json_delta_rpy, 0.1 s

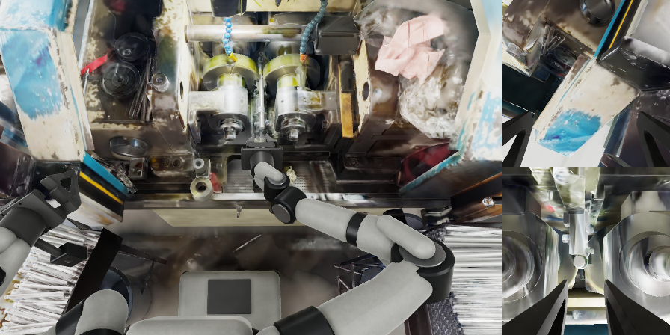R 485 -123 220, 87 2 -50, -2 100 1, 31. L 276 255 472, 77 1 -63, -35 84 -41, 89. Camera 104 -97 1080, 33 0 -94, 0 -100 0

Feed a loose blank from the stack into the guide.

{"right": {"position": {"x": -2.2, "y": -0.3, "z": 0.2}, "grip": 0.35}}
